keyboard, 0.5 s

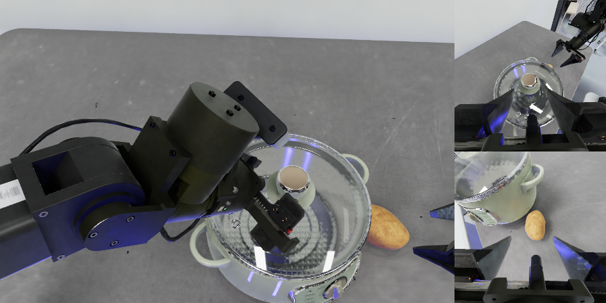R 313 517 220, -61 73 31, 63 21 75, 88. L 53 377 223, 59 68 43, 58 1 -81, 69. Camera 606, 0 81 58, 100 0 0

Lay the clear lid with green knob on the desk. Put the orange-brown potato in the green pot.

R> a20 f26 w30 q13 L> d25 f34 w18 x1
